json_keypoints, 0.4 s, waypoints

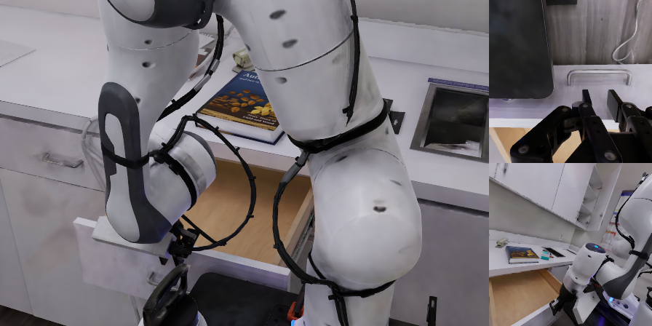R 188 347 -53, 22 -6 -97, 6 100 -5, 27. Camera -622 -76 736, 79 28 -54, 33 -94 0
{"arm": {"points": [161.9, 354.0, 63.9, 186.6, 323.6, -51.9, 189.6, 370.3, -54.1]}}

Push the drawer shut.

{"arm": {"points": [168.3, 382.9, 51.9, 193.0, 358.7, -65.3, 194.0, 405.3, -65.5]}}
